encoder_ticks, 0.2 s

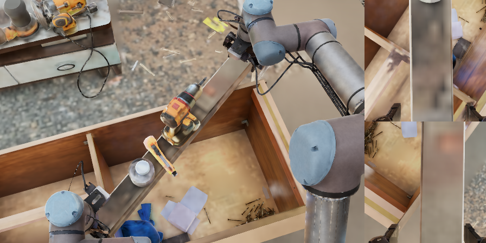R joints 79 -53 76 -114 -90 50, 738 -313 514, 4 -1 -100, 86 50 3, 87. L joints 71 -93 133 -133 -90 -136, 409 311 494, 4 -1 -100, -88 -47 -3, 87. Camera 132 148 1641, 39 -16 -91, -37 -93 0
2951,1441,2907,748,1026,2616,87,2858,985,3566,539,1021,496,87

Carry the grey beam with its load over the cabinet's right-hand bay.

2954,1458,2891,749,1027,2622,87,2859,996,3574,518,1018,487,87
